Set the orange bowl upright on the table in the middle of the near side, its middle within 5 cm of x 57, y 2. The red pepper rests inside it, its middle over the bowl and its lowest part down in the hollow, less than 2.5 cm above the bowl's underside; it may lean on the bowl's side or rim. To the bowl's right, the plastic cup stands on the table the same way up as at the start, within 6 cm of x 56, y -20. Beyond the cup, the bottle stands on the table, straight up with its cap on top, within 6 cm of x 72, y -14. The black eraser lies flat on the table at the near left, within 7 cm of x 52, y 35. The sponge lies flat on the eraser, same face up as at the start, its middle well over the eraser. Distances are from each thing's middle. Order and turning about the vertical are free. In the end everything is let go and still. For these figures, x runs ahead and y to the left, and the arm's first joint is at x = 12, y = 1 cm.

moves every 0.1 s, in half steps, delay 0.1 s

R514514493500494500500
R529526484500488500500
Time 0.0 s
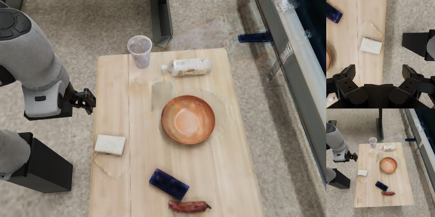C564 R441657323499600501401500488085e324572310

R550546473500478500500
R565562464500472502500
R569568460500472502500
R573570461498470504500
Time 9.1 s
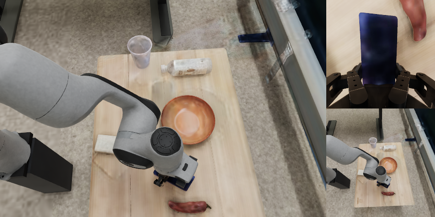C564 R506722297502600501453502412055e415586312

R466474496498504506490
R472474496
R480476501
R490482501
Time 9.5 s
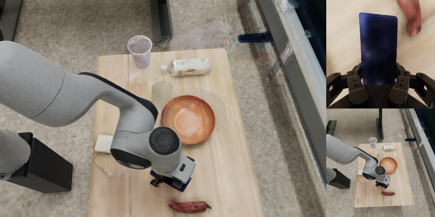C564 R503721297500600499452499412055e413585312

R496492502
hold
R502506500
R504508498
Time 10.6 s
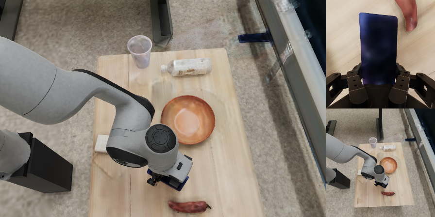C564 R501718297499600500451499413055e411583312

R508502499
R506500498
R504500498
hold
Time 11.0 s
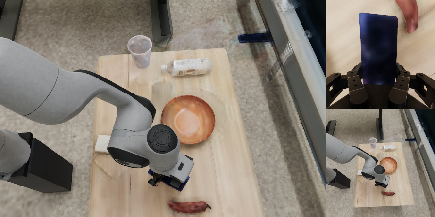C564 R502719297499600499451499413055e412583313

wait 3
R491490517
R484478535
R470466558
R457456577
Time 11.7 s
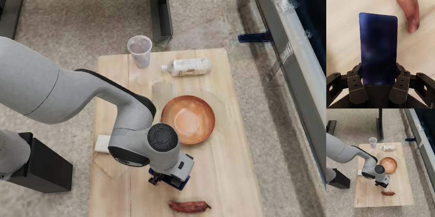C564 R502719298500600499452499413055e411583313

R446448585
R436448588
R432450590
R428454589
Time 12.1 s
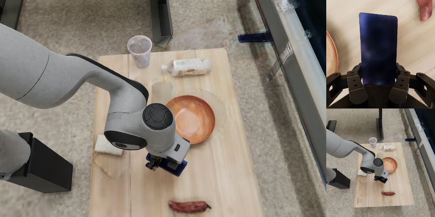C564 R499714310500600499452499412055e407580317

R437464566
R437468566
R435472568
R433474578
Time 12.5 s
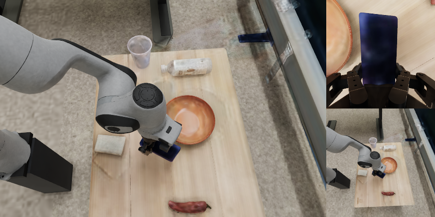C564 R493711321500600499452499412055e401576319

R442478564
R441480568
R439484570
R435486578
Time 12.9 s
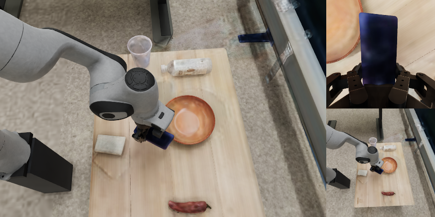C564 R488709331500600499452499412055e397574321

R446488563
R445490567
R443494568
R441496576
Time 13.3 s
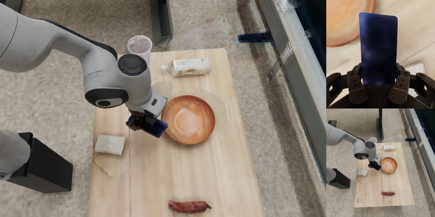C564 R482709342499600499452499412055e394573323

R448496559
R448498563
R446498565
R443500572
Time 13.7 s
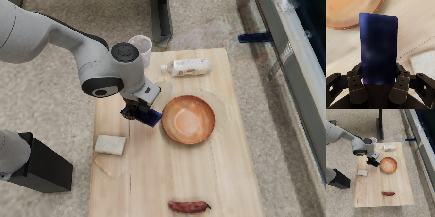C564 R477710353499600499452499412055e393572326

R450498557
R450498561
R448500565
R445502573
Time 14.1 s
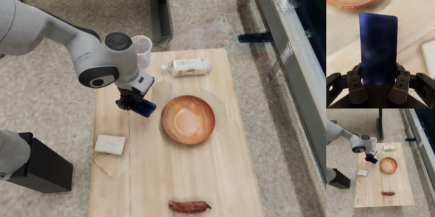C564 R471712363499600499452499412055e392572328

R452502557
R452504561
R452506563
R449510573
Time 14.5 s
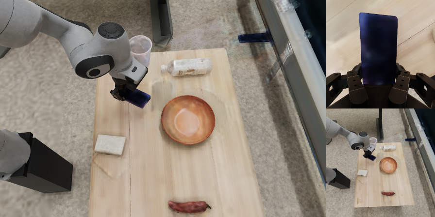C564 R466712373499600499452499412055e391572331

R458510557
R458514561
R458516565
R457518575
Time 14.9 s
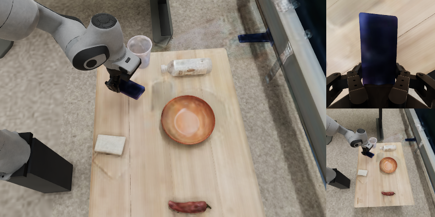C564 R460714383500600499452499412055e390573334

R466514562
R466518566
R467522570
R463526578
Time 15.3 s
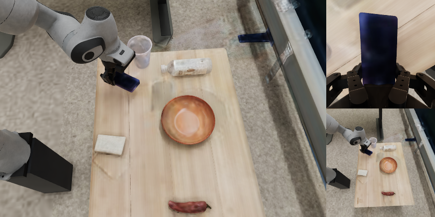C564 R454716393500600499452499412055e390574337

R472522562
R472528562
R474532556
R476534555
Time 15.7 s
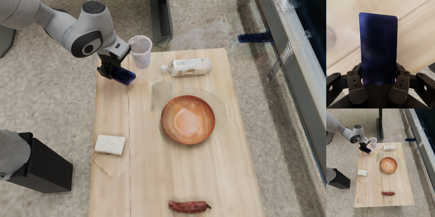C564 R449719402500600499452499412055e392576342

R481528543
R486532533
R492532524
R495532516
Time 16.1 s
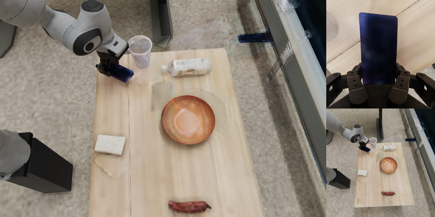C564 R446723408500600499452499412055e394579346

R495528514
R495524512
R497522510
R497520508
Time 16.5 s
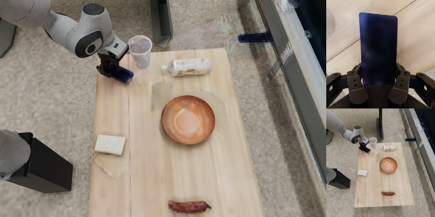C564 R446727409500600499452499412055e396581348

R500520506
R500518504
R500512504
R502506504
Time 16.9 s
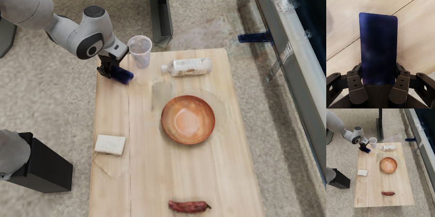C564 R445730410499600499452499412055e397583349

R502502504
hold
hold
hold
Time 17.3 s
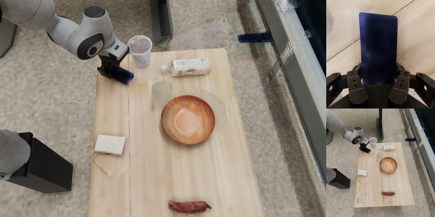C564 R446731410500600499452499413055e397583350

hold
hold
hold
R500500498500500500531
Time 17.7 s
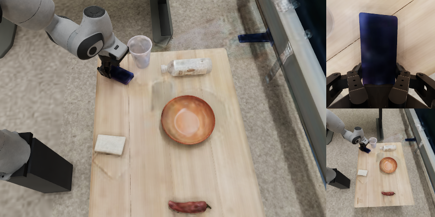C564 R446731410500600499451499413055e397583350

R500500500500500500531
R500500500500500500531
R498500500500500500523
R498500500500500500514
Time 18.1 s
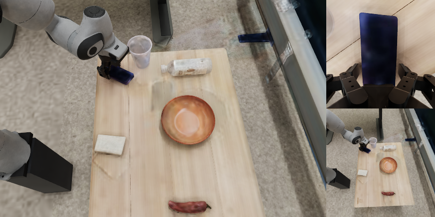C564 R446731410500600499451499413075e397583350

R498500500500500500505
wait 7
R500478498
R500456498
R502414498504498498500
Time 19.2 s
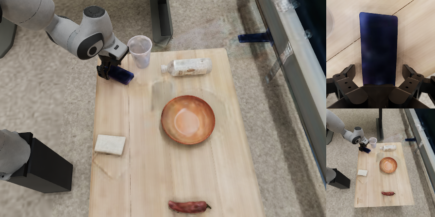C564 R446731410500600499451499413085e397583349

R500376498506496498500
R501344492506494498460
R501326486506492500460
R511324479506490500463
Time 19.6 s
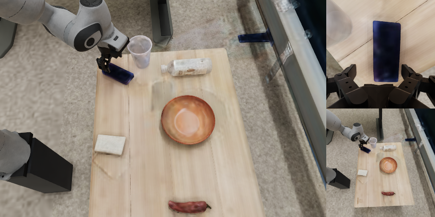C564 R449717413503600503452504413077e392578345

R522330475508490501473
R540366475506490502482
R553400479506490502492
R565430486506490504500
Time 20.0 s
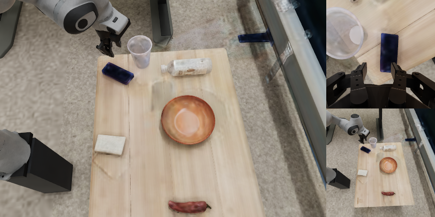C564 R455694412506600507454509412045e383571335

R567468492506490504500
R562494498504490506500
R556512502504490506500
R548520507502492506500
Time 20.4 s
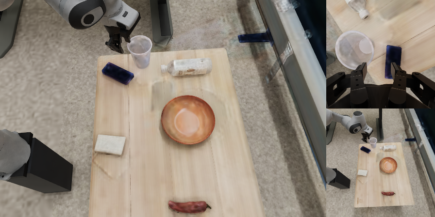C564 R465688410508599509456512411045e384570334

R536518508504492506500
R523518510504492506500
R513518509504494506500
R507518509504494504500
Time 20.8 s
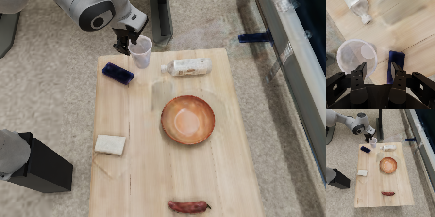C564 R470691410507599509457511411045e388573336

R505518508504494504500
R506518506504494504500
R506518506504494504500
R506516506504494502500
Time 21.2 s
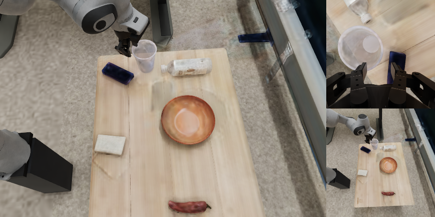C564 R471694411506599509457511411045e390574337

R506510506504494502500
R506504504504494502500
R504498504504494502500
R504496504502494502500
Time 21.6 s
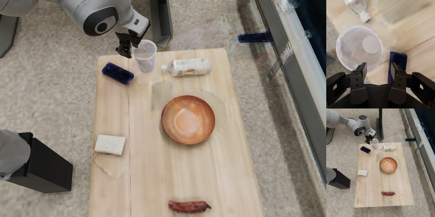C564 R471696411506599509457511411045e391575338

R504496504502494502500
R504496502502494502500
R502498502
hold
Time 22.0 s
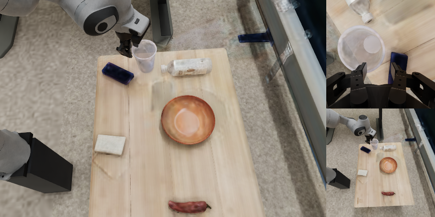C564 R471696412507599510458512410045e391575338

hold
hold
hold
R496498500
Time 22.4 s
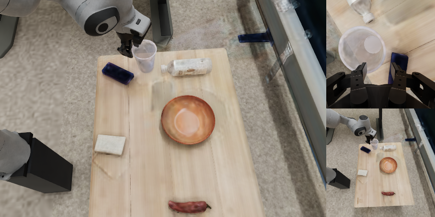C564 R472696412506599511459512410045e392575338

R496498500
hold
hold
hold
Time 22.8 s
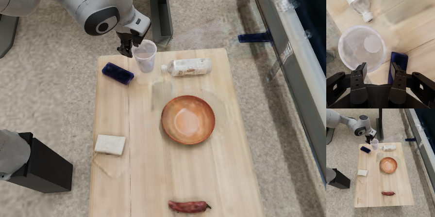C564 R471696412505599511459512409045e392575338

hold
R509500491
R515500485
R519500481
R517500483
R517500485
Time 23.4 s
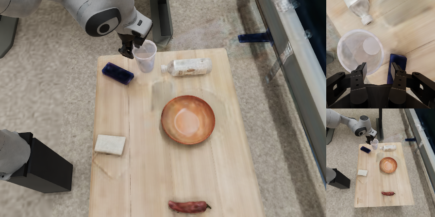C564 R473696410505599510459512410045e392575337

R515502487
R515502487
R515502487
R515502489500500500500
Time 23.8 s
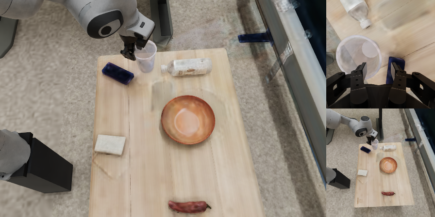C564 R475696408505599511459512410045e393575337

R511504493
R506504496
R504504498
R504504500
